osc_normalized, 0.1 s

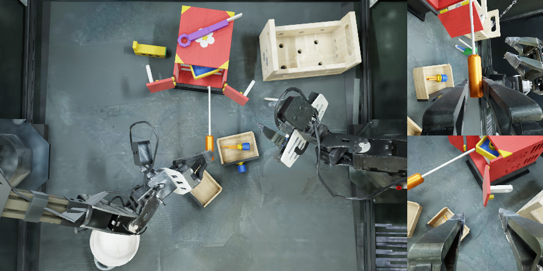R 93 -142 184, 40 65 -65, 85 -53 0, 39. L 13 -14 153, 62 -71 -33, 3 -40 92, 17. Camera 3 4 952, 7 -2 -100, 0 -100 2

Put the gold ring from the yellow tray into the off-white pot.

[0.000, 0.000, 0.000, 0.000, 0.000, 0.000, -0.33, -0.040, -0.028, 0.002, -0.003, 0.018, -0.105, 1.00]
